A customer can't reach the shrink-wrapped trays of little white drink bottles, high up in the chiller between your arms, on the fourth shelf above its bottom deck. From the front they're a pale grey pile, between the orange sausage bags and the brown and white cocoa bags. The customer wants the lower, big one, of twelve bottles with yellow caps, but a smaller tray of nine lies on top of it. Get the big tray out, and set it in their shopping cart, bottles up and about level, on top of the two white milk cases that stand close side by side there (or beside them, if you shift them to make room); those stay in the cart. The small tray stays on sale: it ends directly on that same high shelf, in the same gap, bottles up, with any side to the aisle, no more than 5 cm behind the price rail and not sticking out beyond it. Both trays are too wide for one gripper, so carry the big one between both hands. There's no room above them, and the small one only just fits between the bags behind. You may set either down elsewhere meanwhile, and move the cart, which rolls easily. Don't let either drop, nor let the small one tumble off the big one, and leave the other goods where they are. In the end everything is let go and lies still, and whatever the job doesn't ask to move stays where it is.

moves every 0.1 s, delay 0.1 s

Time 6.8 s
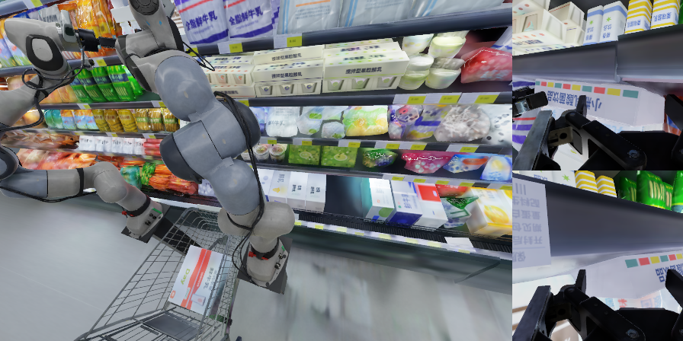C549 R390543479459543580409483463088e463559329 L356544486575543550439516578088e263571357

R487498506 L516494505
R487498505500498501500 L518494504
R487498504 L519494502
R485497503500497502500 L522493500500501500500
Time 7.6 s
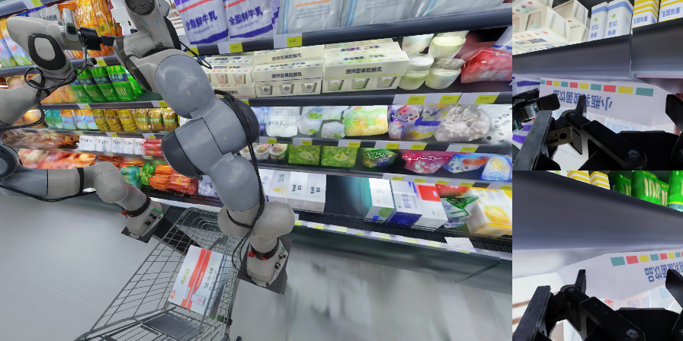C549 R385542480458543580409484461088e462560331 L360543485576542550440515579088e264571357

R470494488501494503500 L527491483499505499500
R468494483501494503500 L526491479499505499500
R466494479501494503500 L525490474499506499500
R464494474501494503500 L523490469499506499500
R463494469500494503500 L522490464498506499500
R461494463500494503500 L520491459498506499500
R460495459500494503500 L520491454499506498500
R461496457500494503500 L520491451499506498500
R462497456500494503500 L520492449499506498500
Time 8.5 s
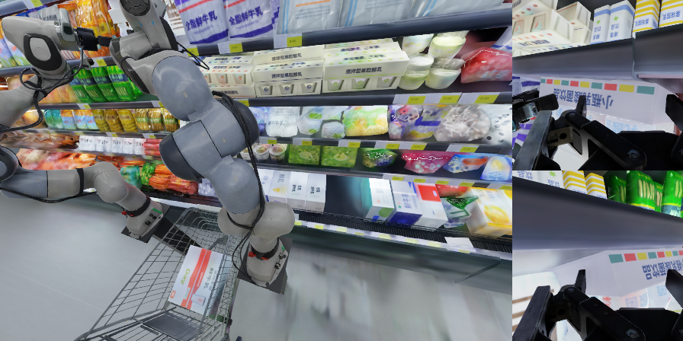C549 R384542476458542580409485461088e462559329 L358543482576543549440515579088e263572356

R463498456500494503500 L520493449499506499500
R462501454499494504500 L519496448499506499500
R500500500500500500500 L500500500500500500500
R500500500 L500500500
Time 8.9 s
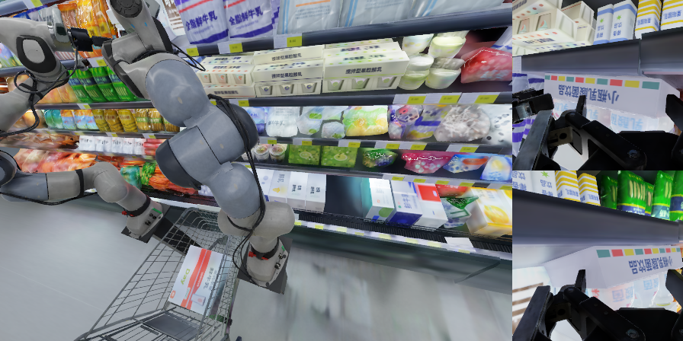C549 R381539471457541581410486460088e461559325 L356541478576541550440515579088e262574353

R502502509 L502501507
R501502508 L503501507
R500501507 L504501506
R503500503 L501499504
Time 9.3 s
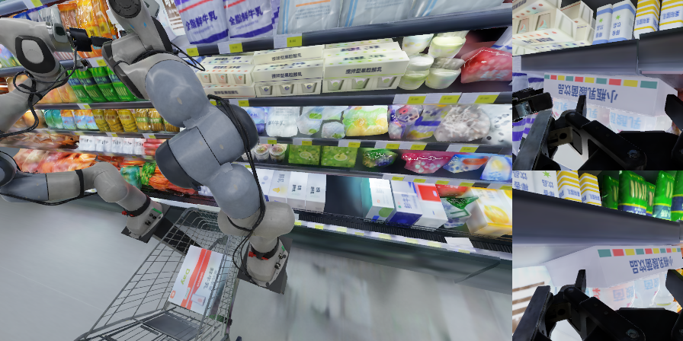C549 R381540471458541581409486460088e461559325 L355541479576541550440515579088e262574352

R506500500498499501500 L498498501499500501500
R509500495 L493497498
R511500491497500502500 L488496494
R509501484 L486497488
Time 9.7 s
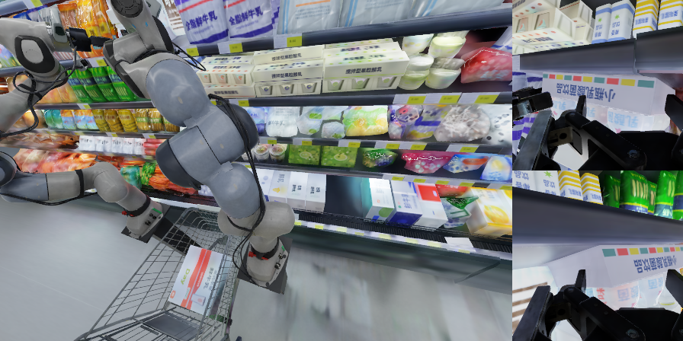C549 R382539472458541581409485461088e462559325 L355540479576541551440515578088e262574352

R507503478 L486499484
R505505475 L488501482
R505508475 L490503483
R506509479498498498500 L494504487
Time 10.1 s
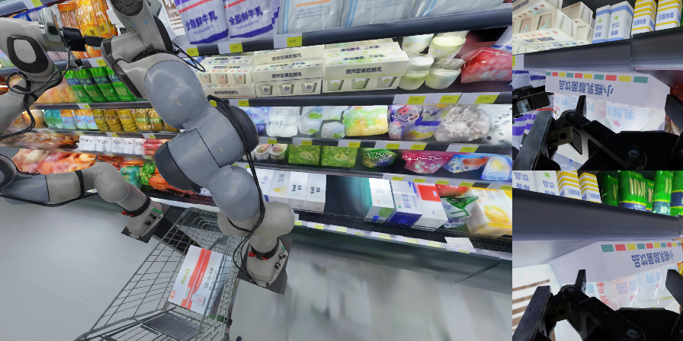C549 R383538469458540581409483461088e462559323 L351539476576540550440516578088e261575350

R507509481498498498500 L495506488
R507509482 L496508488
R506509482 L495508486
R505509481 L495508485
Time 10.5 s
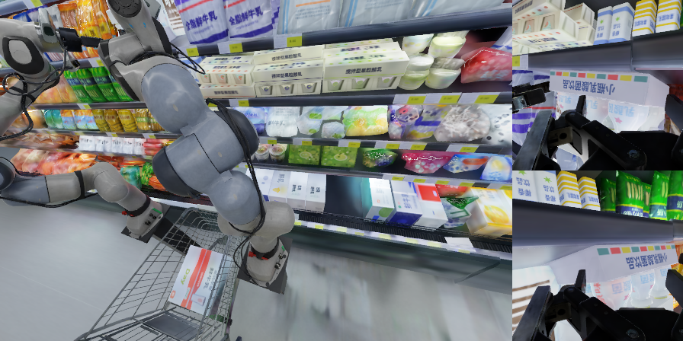C549 R383538466458541581409483461088e462559319 L350538474577540550440516579088e260577349

R505508483 L496508487
R505507485 L497507489
R505507488 L498507492498499502500
R505507489 L499507493498499502500
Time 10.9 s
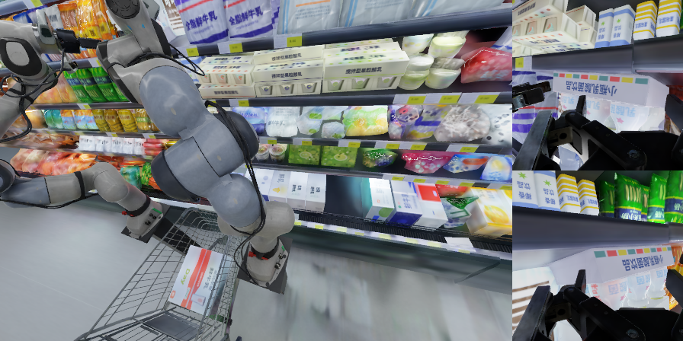C549 R383539464458541581409483461088e462559317 L349539473577540550441516579088e259578348

R505507490 L500507494498499502500
R505507490 L500506494
R505505491 L499505495
R503503493 L498504496
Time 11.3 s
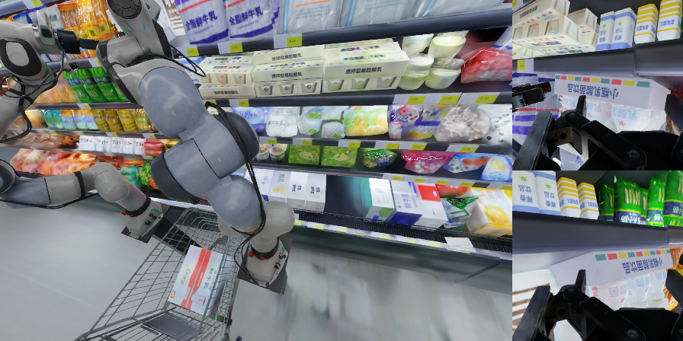C549 R384540463457542580410483460088e462559316 L349540472577541549441516579088e259578347

R501502496 L498502498
L499501499
hold
R499500503
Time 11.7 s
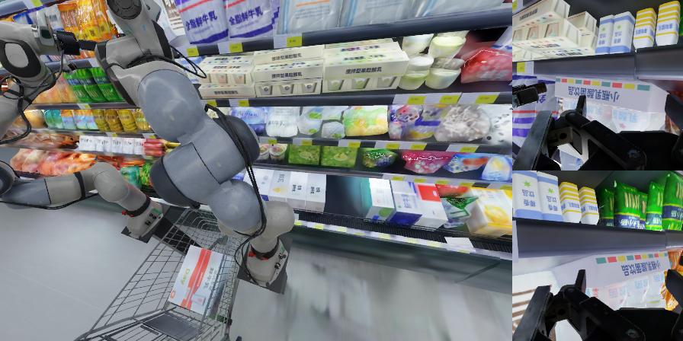C549 R385541461457543580410484460088e462559314 L348540471576542550440516578088e259579346

R499499503
R499499502
R499499502
R499499502
R499499502
R499499502
R499499502
R499499502
R499499502
R499499502
R498499502
R498499502
R498499502
R498498502
R498498501
R498498501
R499498501
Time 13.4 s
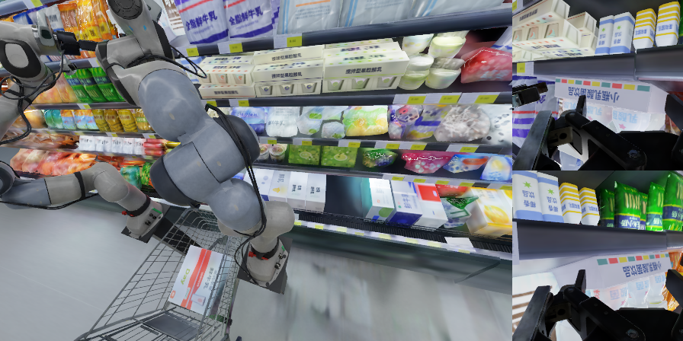C549 R385541462457543580410484460088e462559314 L348540471576542550440516578088e259579346

hold
R500500506501501500500 L503500507
R500501512 L506501514501501500500
R502502523501503500500 L511502525501502500500
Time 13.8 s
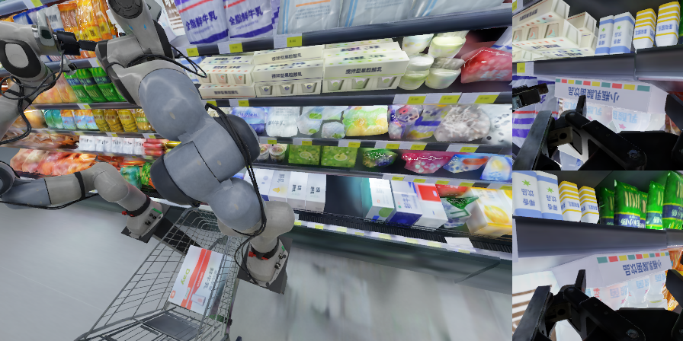C549 R385540462457543580410483460088e462559315 L349540471576542550440516578088e259578347

R503503532501505499500 L515503535501503500500
R504503535501505499500 L516503538501503500500
R503502534500505500500 L516501536501503500500
R502500527500504501500 L514498529
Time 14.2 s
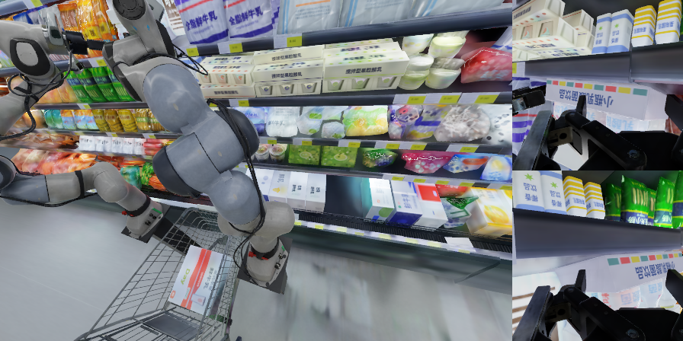C549 R385542469459543581409485462088e462559321 L352543477576543549440516579088e260576351

R501498521500503501500 L511496523
R499497514 L509495516
R497496509 L508494511
R495497505501503501500 L508494508
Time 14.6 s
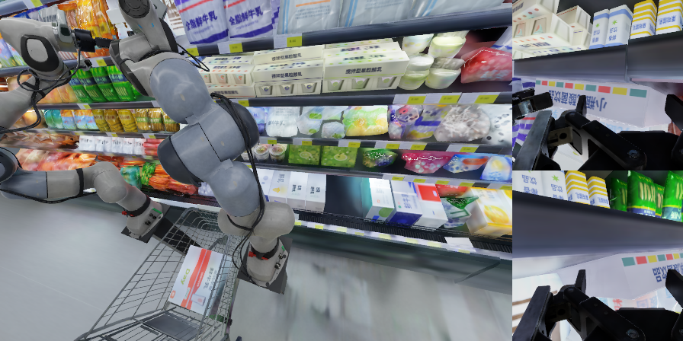C549 R385542476459543581409484462088e462559327 L356543482576543549441516579088e261573356

R495498504500503501500 L509494506
R494498503 L510494504
R495498503 L511494503
R491497501501501501500 L514493500501503499500
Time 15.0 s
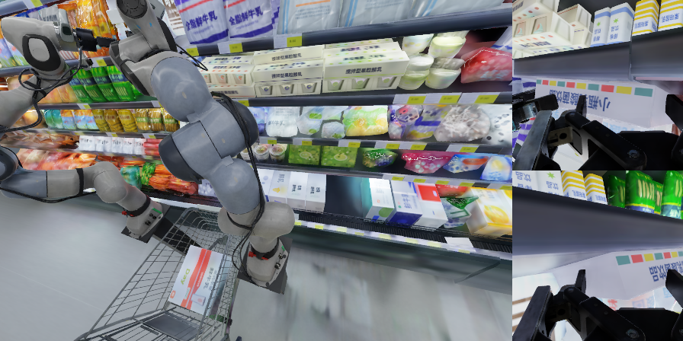C549 R383542476459542581409484462088e462559329 L357543482576543548441516579088e262572357

R486496499501499501500 L518492497501504499500
R481495497501498502500 L522491494501505498500
R477494496501497503500 L527490491501507498500
R474494492501496503500 L528490486501507498500
R471493488501495503500 L529489481501507498500
R470493483501494503500 L529489477500507498500
R468493479501494503500 L528489472500506498500
R467493474501493503500 L527489467500506498500
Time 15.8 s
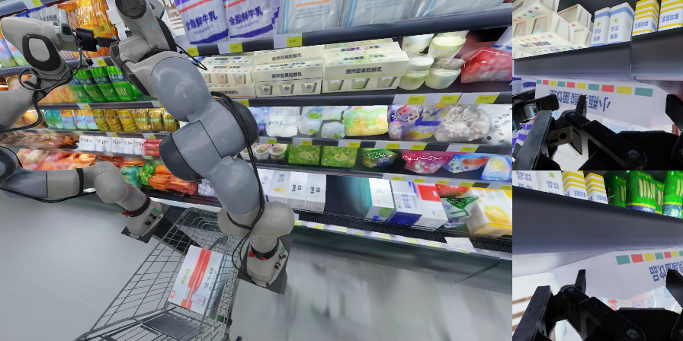C549 R383542477460542581409484463088e462559329 L357543482576543548441516579088e262572356

R466493470501493503500 L527489462500506498500
R465493465501493503500 L526489457500506498500
R465494461501493502500 L526490453500507498500
R464494457501494502500 L524490449500507497500
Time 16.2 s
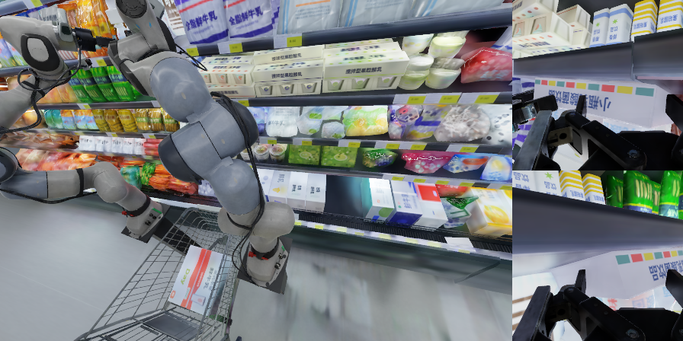C549 R382542475458542581409483462088e462559328 L357543481575544550439516578088e263573355

R463494454501494502500 L524490446501508497500
R462495453501494502500 L523491445501508497500
R462495452501494503500 L522491445501508497500
R463496452501494503500 L522492445501508497500
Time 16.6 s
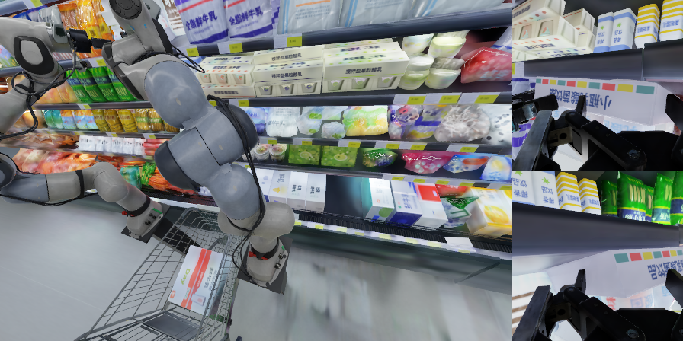C549 R381541470458542580409484461088e461559323 L355542475575544550439516578088e261575350

R463496453501494503500 L522493446501508497500
R465497460501495503500 L525493453500508497500
R467497466501495503500 L526494460500508498500
R477498479500496503500 L523496474500507498500
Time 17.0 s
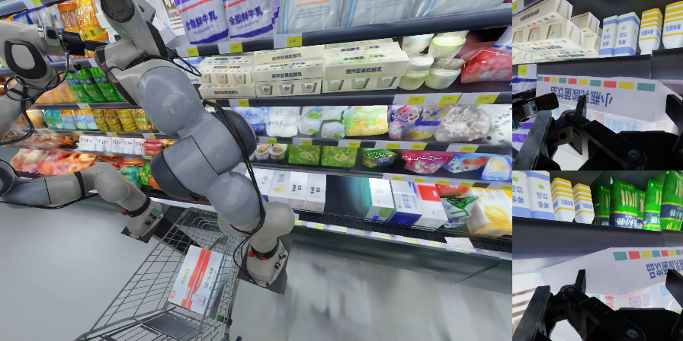C549 R379541463458542580409485460088e461559318 L354541469575543550439515578088e260578346

R486499489500498503500 L520497487500505498500
R497500493500500502500 L511499494501503499500
R507501496500502501500 L503500500501501499500
R513499491 L495498498
R519498486 L487497497
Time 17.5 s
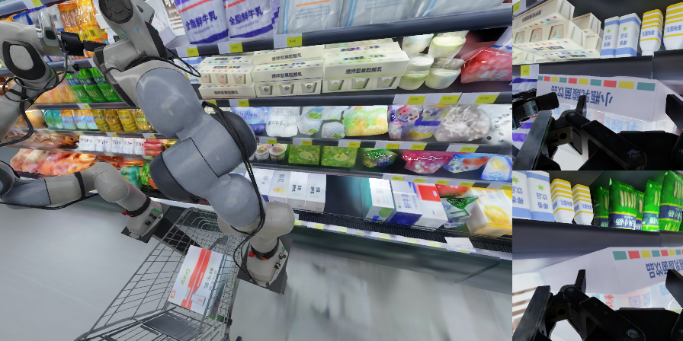C549 R379541463458542580409485460088e461559317 L353541468575543550439515578088e259579346

R520490479 L483487491
R519482472 L480478485
R516474470502501500500 L482468483503501498500
R514468471504501500500 L485462484504500496500
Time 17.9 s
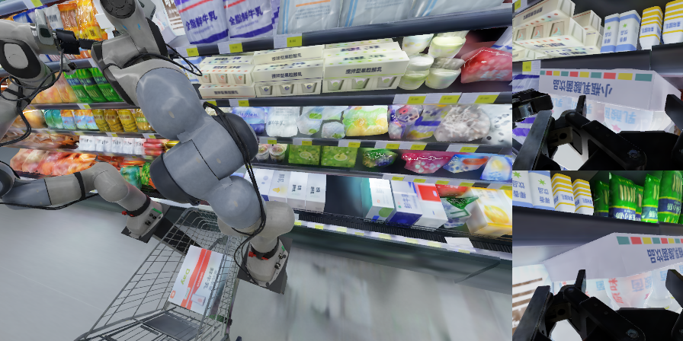C549 R381536461457540581410484460088e462559315 L351538467576542550439515578088e259579346

R514465479508500501500 L492461490507498494500
R513466487510499502500 L500462493508498493500
R513467494512498502500 L506462496510497492500
R512467498514498503500 L509462498510497491500
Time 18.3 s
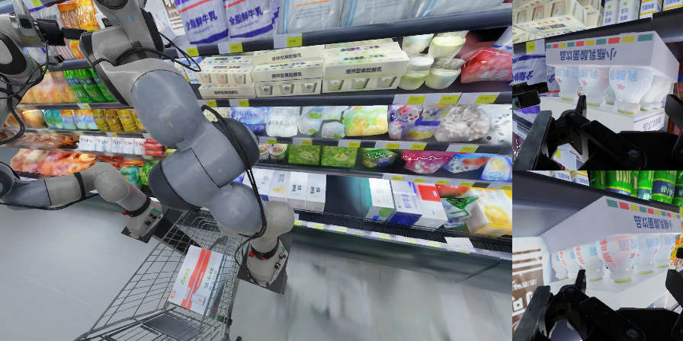C549 R383525456455532583411486457088e462559312 L349526465577534555439513578088e259579345

R510473498512498502500 L508468499509498491500
R507479498510498502500 L507473500507499492500
R504490498506499501500 L505484501504500494500
R503497498 L505491501501501496500
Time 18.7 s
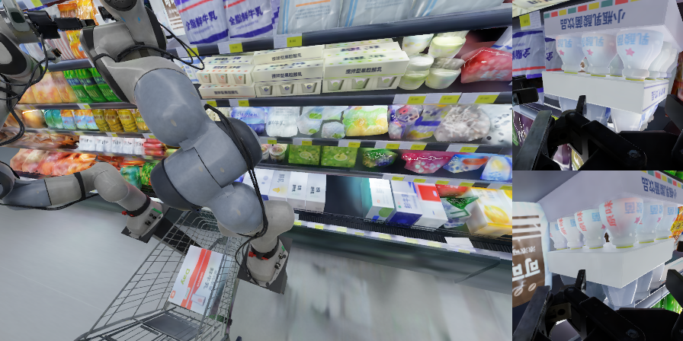C549 R386515456453520586412489454088e463559312 L351517464576523560437509577088e260579345

R502502498 L505496502500502497500
R502504498 L504498502499502497500
R502504498 L504498502499502497500
R502504498 L504498502499502497500
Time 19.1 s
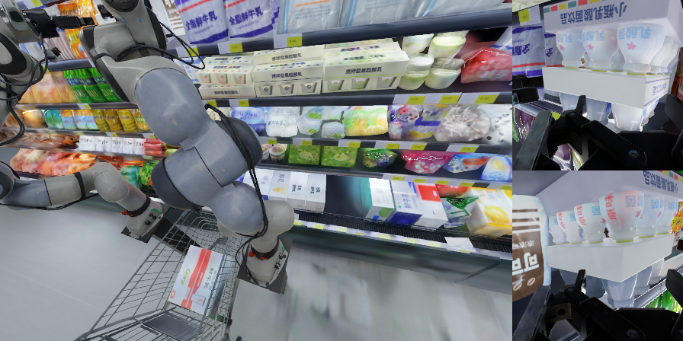C549 R386514456452519586412490453088e464559312 L351515464577522560437509577088e260579345

R502504498 L503499503
R502503498 L502499503
R502502498 L501500503
R502501497 L500500502
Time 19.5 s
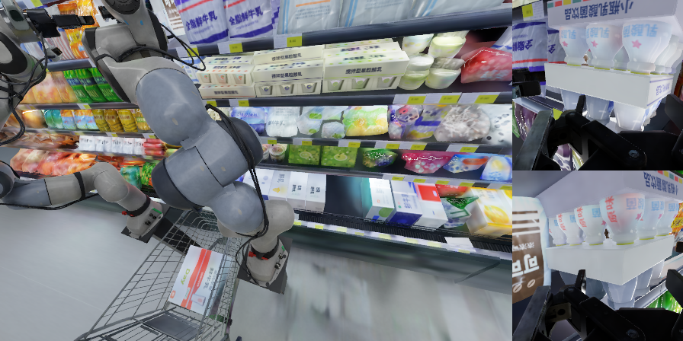C549 R386515456452518586412490453088e464559312 L352515464578521559438512577088e260579345

R502500497
R502500497
R502500497
R502500497
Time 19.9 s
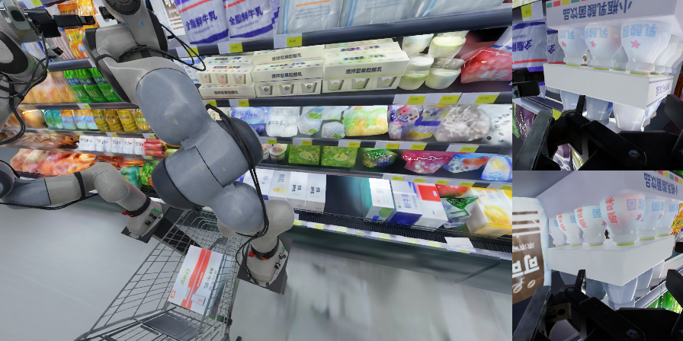C549 R386515456452518586412490453088e464559312 L352515464578521559438511578088e260579345

R502500497
R501501498
hold
hold
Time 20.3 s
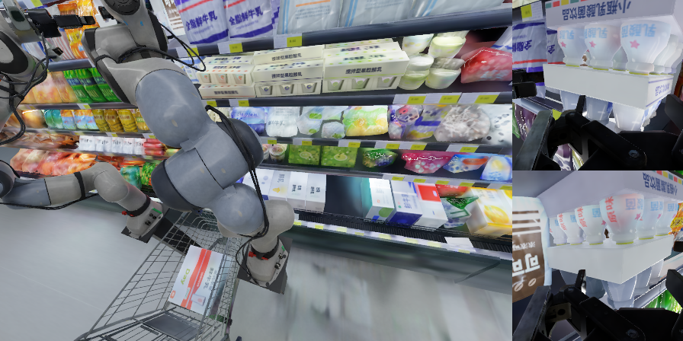C549 R386515455452518586412490453088e464559311 L352515465578521559438511578088e260579345

hold
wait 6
R499501508499501500500 L503502507500501501500
R497503515499503500500 L507503514500503501500
R495505523498504500500 L511504521500503501500
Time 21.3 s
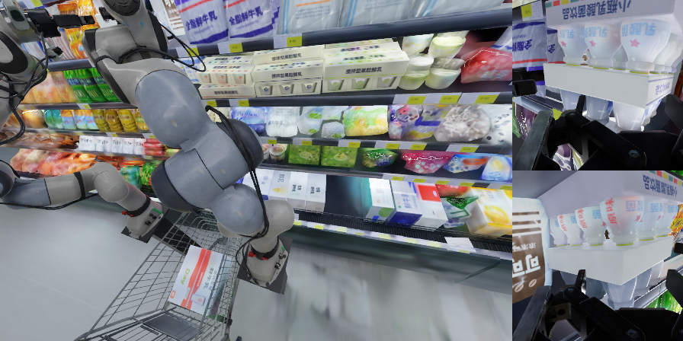C549 R386515456452519586412490453088e464559311 L352515465578520559438511578088e260578346

R493506530498504501500 L515504527500503500500
R492503531499503501500 L515502526
R492498531 L515500523
R491494525 L512499515
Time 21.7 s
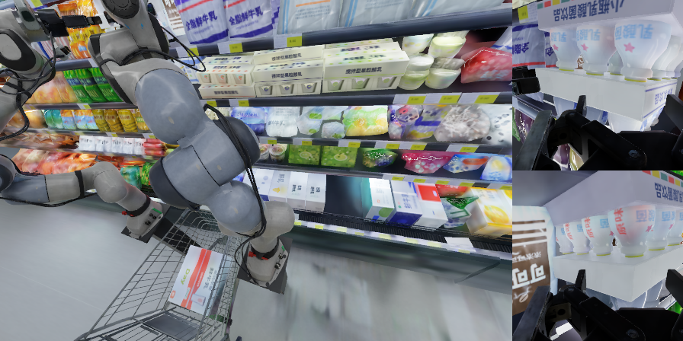C549 R386519460456521587410490457088e462559313 L355517470580521556441511580088e259576350

R489491520 L510497509
R487490515 L509497505
R486490513 L509497502
R486492512 L510497500
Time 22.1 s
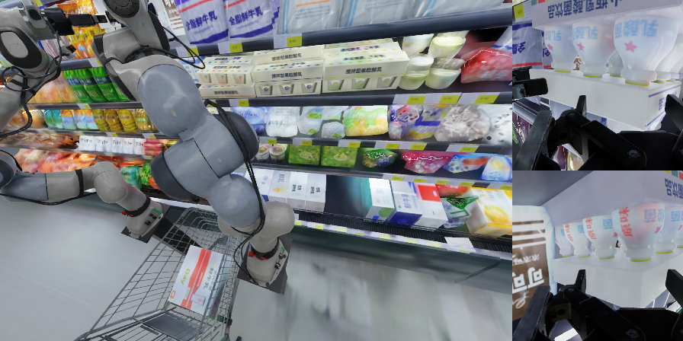C549 R385519464456521587410490457088e462559317 L358517472580521556441511580088e260575353

R487493511501499502500 L512498500500500500500
R485495509 L514499498500501500500
R484495508500497502500 L516501496499502500500
R482496506500497502500 L520502494499503501500
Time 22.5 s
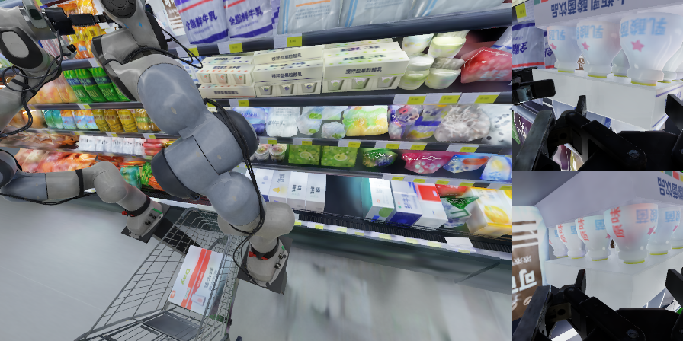C549 R382520464455521587411490456088e461559319 L359517472581521555442511581088e260574353

R480497505500496502500 L524503492499504501500
R477497501500498502500 L523503488499506501500
R474497498500499502500 L523504485498509501500
R471497493500502503500 L521503482499512501500
R469497488500504503500 L518503478499514501500
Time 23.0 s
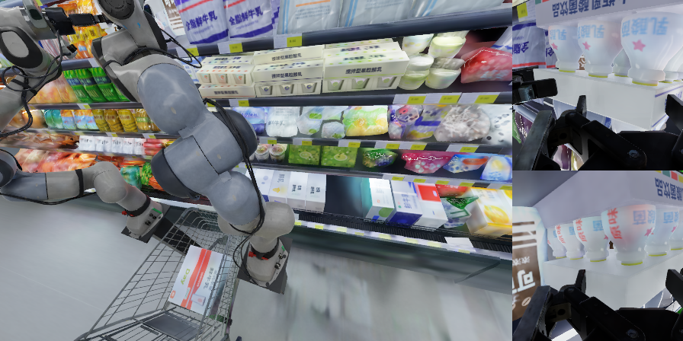C549 R381520464457521588410490458088e461559319 L360517472581521554443511581088e260574354

R467497483500505502500 L517503475499516501500
R466497478500505502500 L515502471498517501500
R466497476500506502500 L514502467499518501500
R466497475500506502500 L514501464499518501500
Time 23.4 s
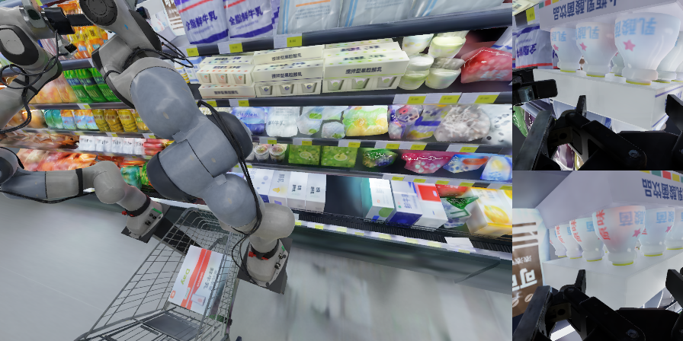C549 R379520462464521591407489466088e458559317 L358517472585521548450511586088e257575357

R467496476500506502500 L513501462499519501500
R469496477500506502500 L513500460499519500500
R470496479501506502500 L512500459499519500500
R471496481501506502500 L512500459499519500500
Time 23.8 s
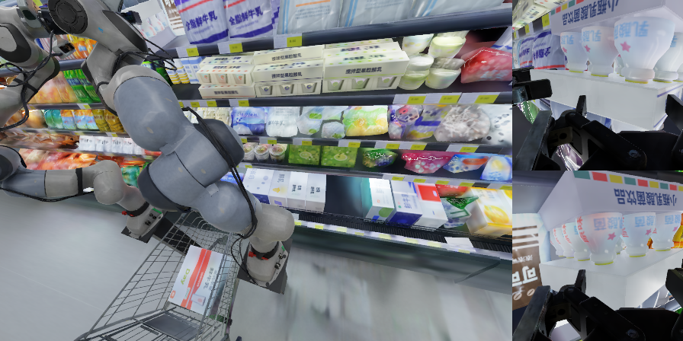C549 R375520456474522594404490475088e454561313 L356517470590522539459511590088e254576361

R472495482502507502500 L511500458499519500500
R473495483501507503500 L511499458499519500500
R474494483502507503500 L510499457500520499500
R475494484502507503500 L510499457500520499500
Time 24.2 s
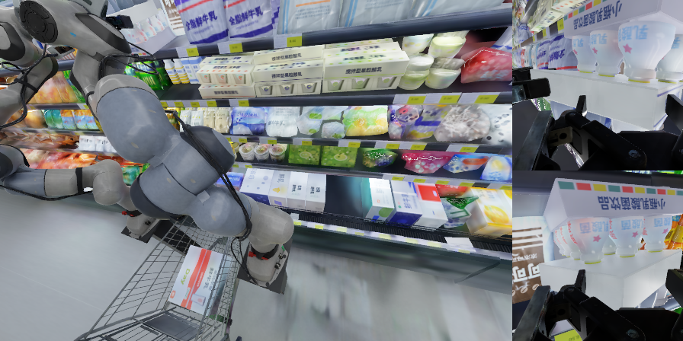C549 R372520451484522596402490485088e449562310 L354517467593522529468511594088e250577365

R476494485502506503500 L510498457500519499500
R477493487502506503500 L509498457499519499500
R481493491503504503500 L510498459499516500500
R484492496503501503500 L512498462499513500500
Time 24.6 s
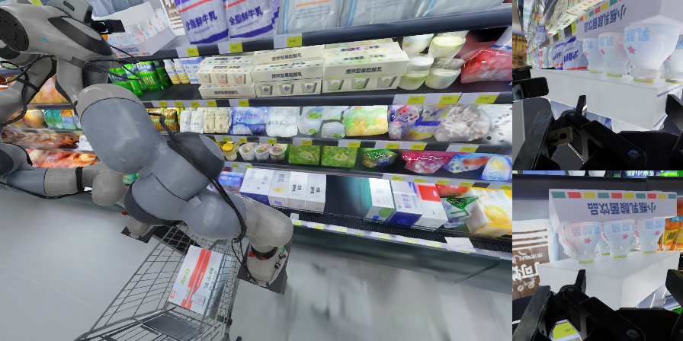C549 R368520447493523597401490495088e444564308 L353517465596521520478511597088e248578369

R493491502503498503500 L510498471500507500500
R501490507503497503500 L508499479500502500500
R508488507503498502500 L502499487500500499500
R514487506503500502500 L495499495500498499500
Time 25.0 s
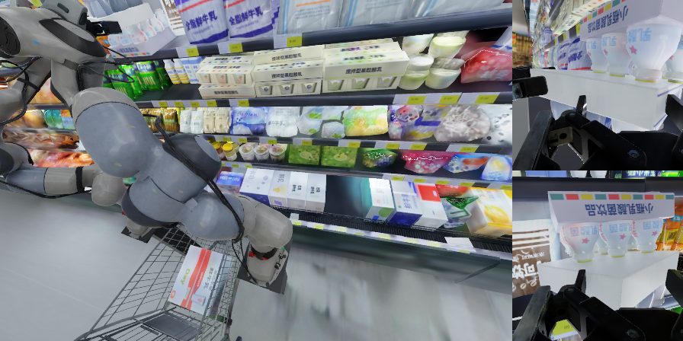C549 R368520446495522597400491497088e442565308 L353517464596521517480511597088e247579370

R515486498503500502500 L487498498
R514486489 L479496500
R514486481501494500500 L477497497
R515487476500490498500 L477500494
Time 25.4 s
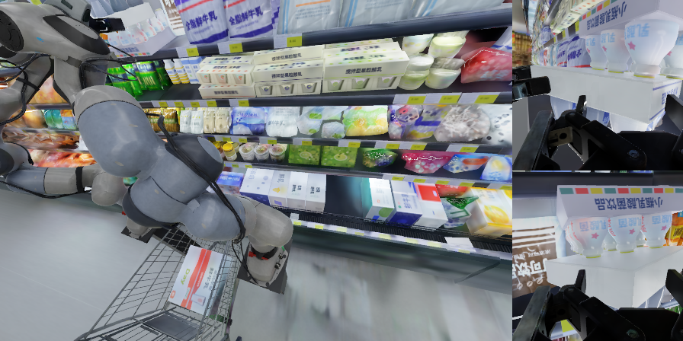C549 R371519446495522597401490497088e445564307 L351515465596520518479511597088e247579370

R518487473499485497500 L479502490
R520488472498483496500 L481504487
R521490472497482496500 L481505487500498502500
R520492473497482495500 L481505487500498502500
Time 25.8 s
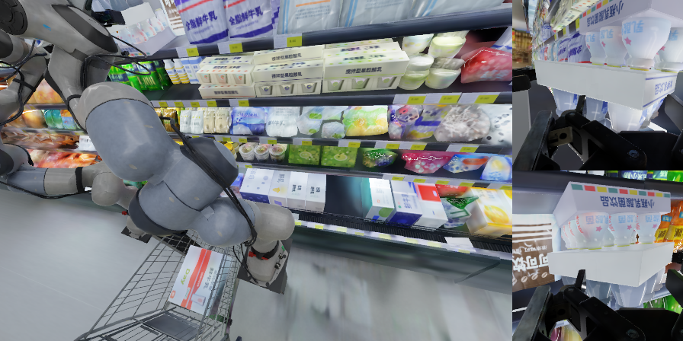C549 R375515438481526595402493483088e453563302 L347514464596519518480511597088e246580369

R518494478497481495500 L483505487500497502500
R516496484497481495500 L485505488499497502500
R513499495496481495500 L489506489499497502500
R511502504496480495500 L492507490499497502500
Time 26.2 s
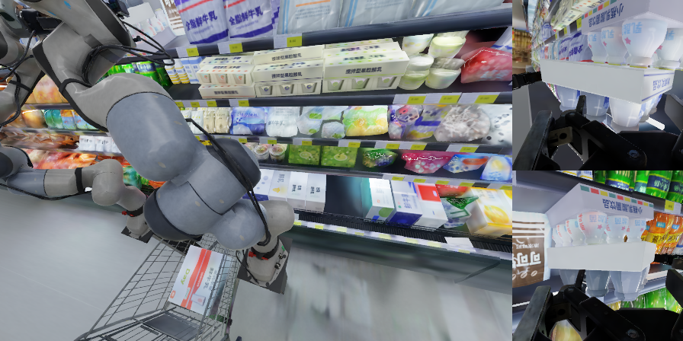C549 R381513432465531588407496464088e463561299 L344513463596519519479510597088e245581368

R508505510495480495500 L494507491499497502500
R503505514495481495500 L494508492499498502500
R498505515496485496500 L494508492499498502500
R494502514497486496500 L494508492499497502500
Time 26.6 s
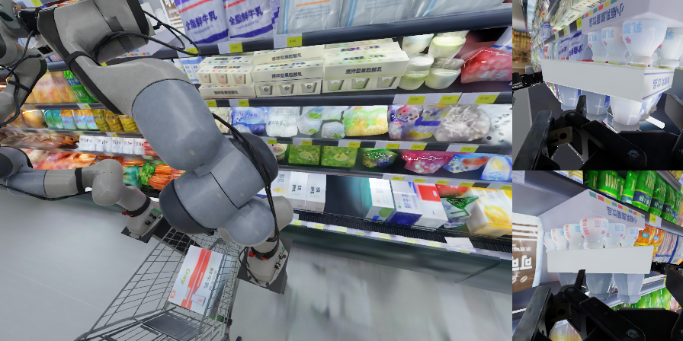C549 R387514433451537579414498448088e471560301 L343513462596519519479510597088e245581367

R492499513497487496500 L495508493499497502500
R492497513497487496500 L496507494499498502500
R493495513498489497500 L498506496
R493495513498489498500 L500504499
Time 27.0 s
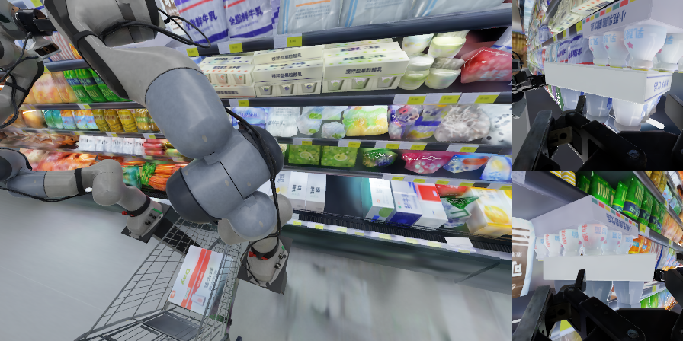C549 R388516435444542572421499439088e473560305 L342514460596520521477510597088e245582365

R493496513498490498500 L501502501
R492496512498492498500 L502500502
R491495510499495498500 L501498502
R490495508500497499500 L501497502
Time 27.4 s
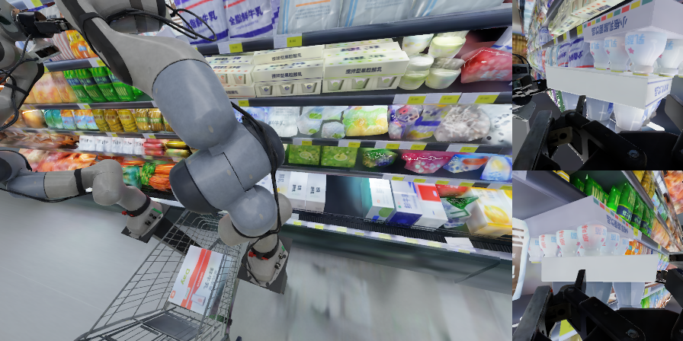C549 R389516436439544566426499433088e474559309 L342516460595521521477510597088e244583364

R489496507 L501497502
R490497507 L501497502
R491497507 L501497502
R492497507 L501497502
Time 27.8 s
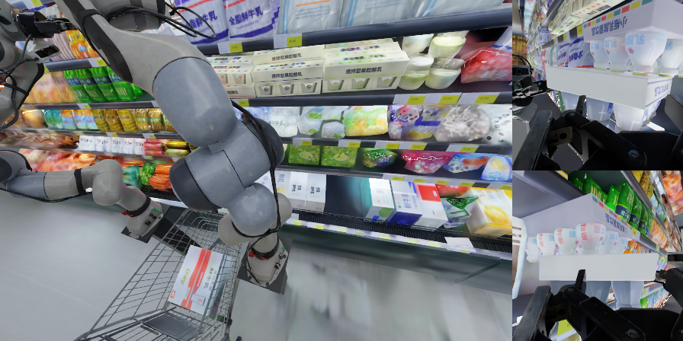C549 R388515437439544565427499432088e474559310 L342516460595521521477510597088e244583364

R495498506 L501497502
R498499504 L501497502
L500497502
R502500499 L500497502
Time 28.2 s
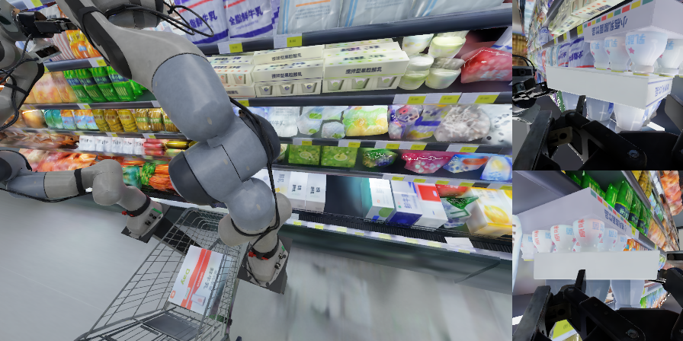C549 R386515439438544564428499431088e473558313 L342516460596521521477510597088e244583365

R502500498 L500498503
R502500497 L500499503
R502501498 L500500503
R502502498 L500500502
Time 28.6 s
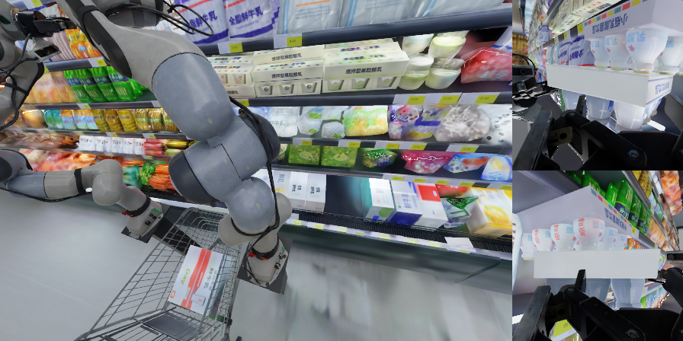C549 R386514439438544564428499431088e472558313 L342515460596521521477510597088e244583365

R502502498
R502502498
R502502498
R502502498
R502502498
R502502498
R502502498
R502502499
R502502499
hold
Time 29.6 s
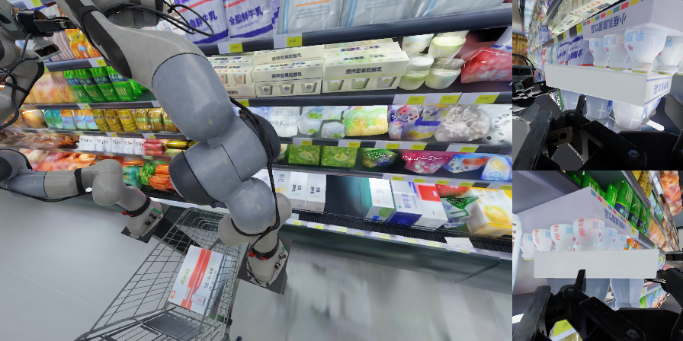C549 R387514438438544564428499431088e473558313 L342515460596521521477510597088e244583365

hold
hold
hold
hold
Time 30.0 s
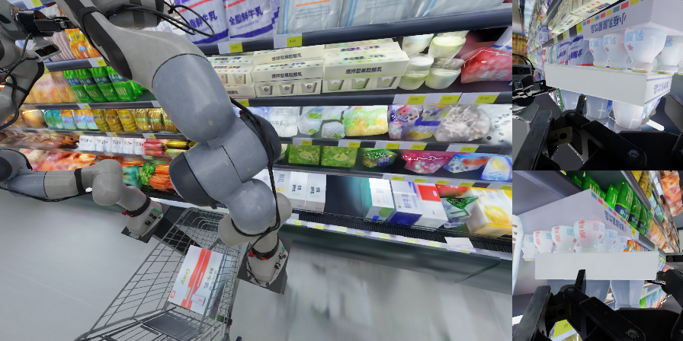C549 R387515438438545565428500431088e473559312 L342515460596521521477510597088e244582365

hold
R501504507499500500500 L502501502
R503508512 L504502504
R506515520498499499500 L507503507499501500500
R507520526497498498500 L509503509
R506522530496497498500 L511502511499502499500
R502523532496496498500 L513501511500503499500
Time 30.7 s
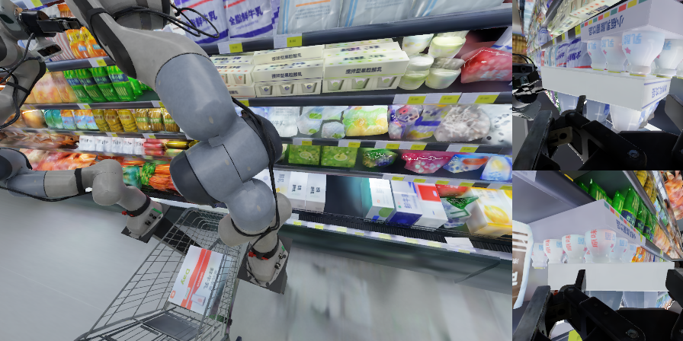C549 R391519442440548565426500432088e473558313 L343516462595522521476511597088e245582366

R496521528494496496500 L514499510500504498500
R492520524493496494500 L515497509501504498500
R487514520492496493500 L515497508502503498500
R485508519492496493500 L514496506502502498500
